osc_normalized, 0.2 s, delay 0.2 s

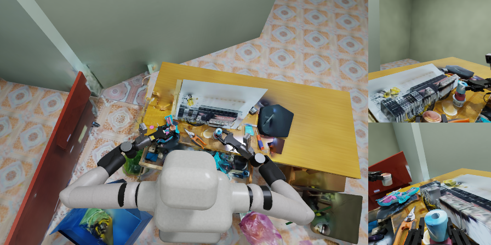R 365 -167 205, 61 79 -2, 77 -60 -20, 36. L 370 118 255, 52 -84 -14, -83 -54 14, 37. Camera -24 19 1289, 39 2 -92, 2 -100 -2

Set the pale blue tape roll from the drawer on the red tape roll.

[-0.002, -0.004, -0.022, -0.002, 0.078, -0.003, 0.35, 0.000, 0.000, 0.000, 0.000, 0.000, 0.000, 0.45]
